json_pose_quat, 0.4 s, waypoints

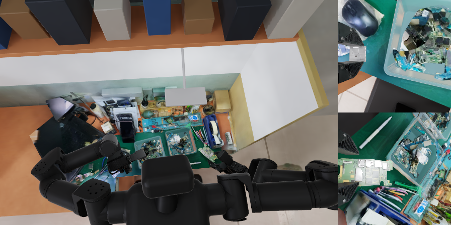R 192 -270 89, 42 39 -82, 71 -71 2, 51. L 174 218 79, 1 0 -100, -93 -36 -1, 30. Camera 52 -16 1270, 34 -1 -94, -6 -100 -1
{"right": {"position": [0.192, -0.270, 0.089], "rotation": [0.106, -0.879, -0.367, -0.283], "gripper": 0.051}, "left": {"position": [0.174, 0.218, 0.079], "rotation": [0.002, -0.826, 0.564, -0.004], "gripper": 0.030}}

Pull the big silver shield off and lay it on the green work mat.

{"right": {"position": [0.186, -0.275, 0.047], "rotation": [0.111, -0.880, -0.367, -0.279], "gripper": 0.044}, "left": {"position": [0.168, 0.224, 0.044], "rotation": [-0.001, -0.824, 0.566, 0.000], "gripper": 0.000}}
